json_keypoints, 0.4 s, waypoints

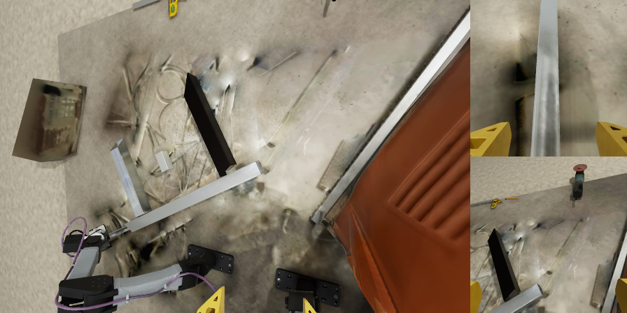R 267 -126 468, 89 12 -44, 4 -98 -18, 93. L -25 734 52, -37 69 -62, 87 50 3, 55. Camera 457 -170 696, -6 36 -93, 5 -93 -36
{"right": {"points": [160.8, -140.0, 521.4, 265.1, -70.4, 478.2, 269.7, -181.5, 458.1]}, "left": {"points": [20.0, 651.8, 126.7, 7.7, 752.9, 53.0, -57.3, 715.9, 51.0]}}

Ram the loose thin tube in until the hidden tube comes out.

{"right": {"points": [160.9, -140.0, 521.6, 265.1, -70.4, 478.3, 269.6, -181.4, 458.0]}, "left": {"points": [-52.3, 767.5, 90.5, -58.6, 859.5, 4.8, -126.3, 825.2, 6.5]}}
